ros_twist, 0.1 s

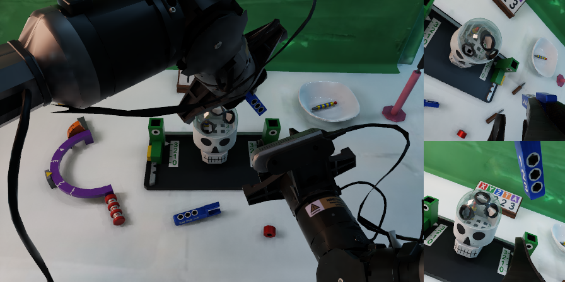R 354 -73 158, 96 20 -19, 25 -93 28, 41. L 372 -12 245, 58 -27 -77, 39 -73 56, 8. Camera 17 30 537, 67 -1 -75, 1 -100 3

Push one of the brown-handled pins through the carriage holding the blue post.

right_twist: {linear: {x: -0.013, y: -0.041, z: -0.098}, angular: {x: 0.29, y: 0.34, z: -0.50}}
right_gripper: {position: 0.042}
left_twist: {linear: {x: 0.000, y: 0.000, z: 0.000}, angular: {x: 0.00, y: 0.00, z: 0.00}}
left_gripper: {position: 0.000}
